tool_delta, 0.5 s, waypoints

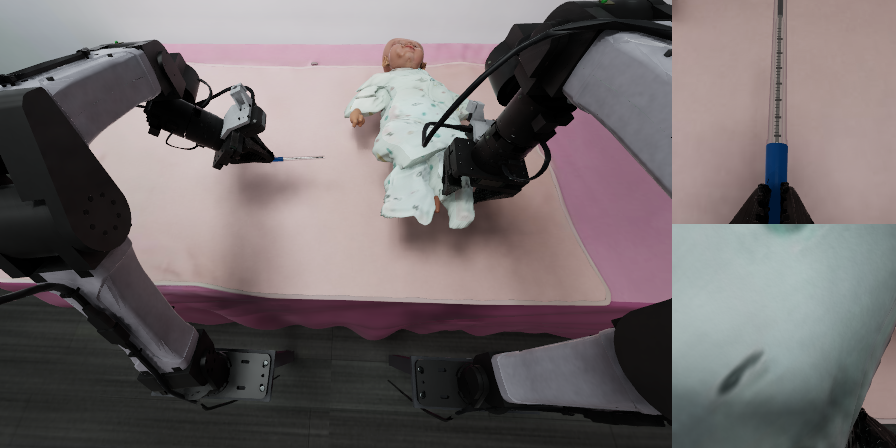R 204 396 232, -11 99 -4, 99 10 -13, 56. L -142 428 339, 74 67 2, 4 -2 -100, 7. Camera 561, -1 91 41, 100 1 0

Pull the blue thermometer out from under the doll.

R477414579502519521461 L499499501500500500493
